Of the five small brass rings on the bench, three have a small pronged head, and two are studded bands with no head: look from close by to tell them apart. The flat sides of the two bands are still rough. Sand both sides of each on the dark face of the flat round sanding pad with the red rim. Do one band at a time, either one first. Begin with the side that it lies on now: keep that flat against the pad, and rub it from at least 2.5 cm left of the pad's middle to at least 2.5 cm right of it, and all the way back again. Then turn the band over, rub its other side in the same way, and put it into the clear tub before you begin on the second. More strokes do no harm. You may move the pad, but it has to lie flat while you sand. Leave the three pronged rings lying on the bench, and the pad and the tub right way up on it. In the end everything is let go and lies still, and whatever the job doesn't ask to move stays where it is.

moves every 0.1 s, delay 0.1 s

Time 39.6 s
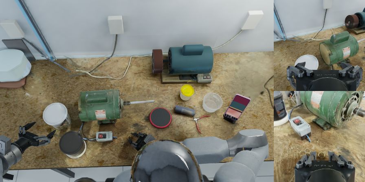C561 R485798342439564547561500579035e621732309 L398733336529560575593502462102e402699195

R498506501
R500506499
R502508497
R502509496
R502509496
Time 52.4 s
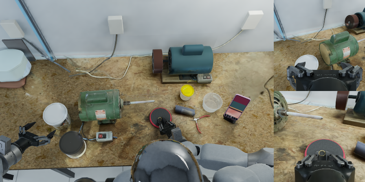C561 R530797368469554578593499537021e637727287 L398733336529560575593502462102e402699195

R501489505501497499500
R497488508501493499500
R492488513500487500500
R488489516500483500500
R497490516501491499500
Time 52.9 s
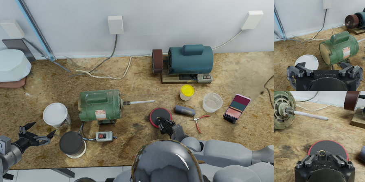C561 R526796369457557569585500553021e640722289 L398733336529560575593502462102e402699195

R497492515501493499500
R491493511501489500500
R495493515502490499500e501495503
R499494512501495499500e500499501
R497493511501496500500
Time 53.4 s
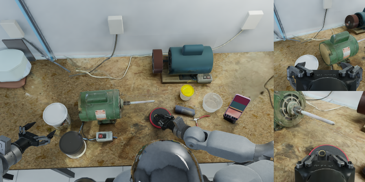C561 R524796372448559562576499565021e641719291 L398733336529560575593502462102e402699195

R494494508501494501500
R495494511502494500500
R496496510502494500500
R494496509501493500500
R496495509501495500500
